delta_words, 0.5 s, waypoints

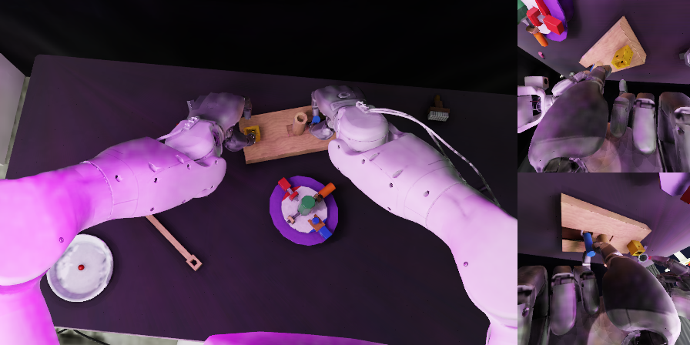R 118 889 350, -17 98 5, -23 1 -97, 12, tips -42 -85 195, -41 -105 196, -24 -78 97, -4 -79 90, 16 -86 80. L -21 853 323, 34 94 7, -19 0 98, 32, tips -45 80 195, -43 120 195, -24 82 99, -5 83 92, 16 87 82. Camera 953, 0 97 26, 100 0 0

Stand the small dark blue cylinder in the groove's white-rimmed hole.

R down 7 tipaway 0 close 12t500500500 L right 0 tipaway 0 open 2t500501500i500499500m500500500r500500500
